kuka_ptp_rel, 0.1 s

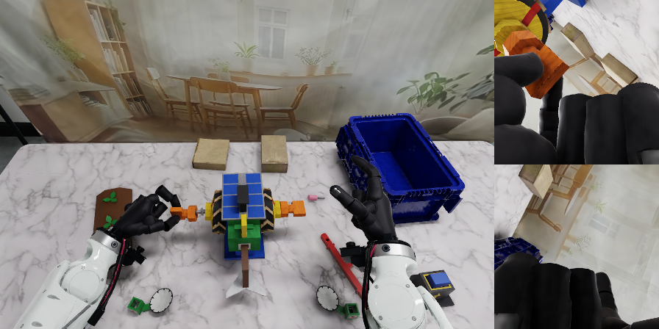R joints -106 -71 81 -104 -11 -1 -22, 476 -198 227, 58 79 20, -81 55 19, 91, tips -62 -92 199, -52 -220 200, -30 -137 94, -13 -136 82, 2 -128 80. L joints 84 -73 -85 -64 31 -40 0, 494 149 111, 3 -99 -16, 100 3 -2, 10, tips -25 158 180, -16 163 175, -29 139 86, -18 136 76, 1 130 70. Camera 86 -10 715, 68 0 -73, -1 -100 0

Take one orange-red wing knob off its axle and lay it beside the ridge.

L: PTP_REL {A1 0.00, A2 0.30, A3 -0.13, A4 0.10, A5 -0.27, A6 -0.19, A7 -0.17}
L: GRIP(1.1)
